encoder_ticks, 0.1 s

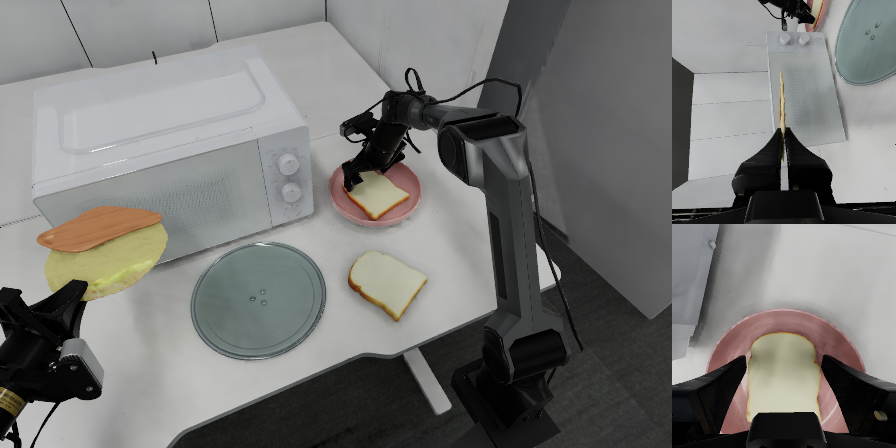R joints -7 131 -100 12 48 -29, 506 -327 41, 25 15 -96, 27 -96 -8, 99. L joints 12 63 -11 61 -55 53, 276 208 249, 84 -53 -14, -11 8 -99, 3. Camera -112 21 727, 58 -26 -77, -40 -92 0
1969,3536,915,2188,2597,1718,99,2185,2761,1920,2742,1423,2649,3

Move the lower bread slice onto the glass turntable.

1983,3556,872,2159,2608,1748,100,2185,2761,1920,2742,1423,2649,0
